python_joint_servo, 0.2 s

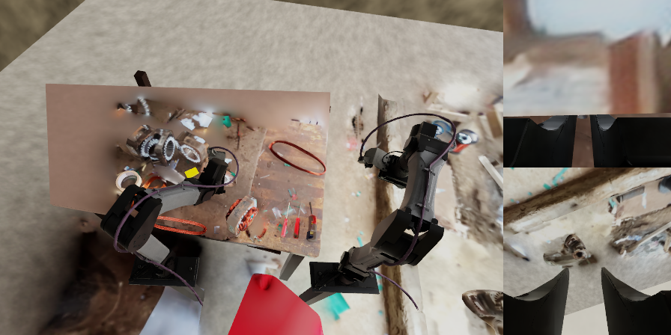R joints -25 86 87 -77 0 -92, 263 -472 223, 23 -11 -97, 89 -38 25, 35. L joints -32 88 41 -1 -19 -20, 322 157 51, 70 -6 -71, -9 -100 0, 13. Camera -182 15 982, 53 1 -85, 3 -100 1
right.servo_j([-0.436, 1.500, 1.527, -1.345, 0.003, -1.601])
right.gripper.move(0.035)
left.servo_j([-0.562, 1.542, 0.712, -0.023, -0.326, -0.354])
left.gripper.move(0.013)

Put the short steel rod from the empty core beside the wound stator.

right.gripper.move(0.034)
left.servo_j([-0.585, 1.473, 0.724, -0.116, -0.353, -0.376])
left.gripper.move(0.000)
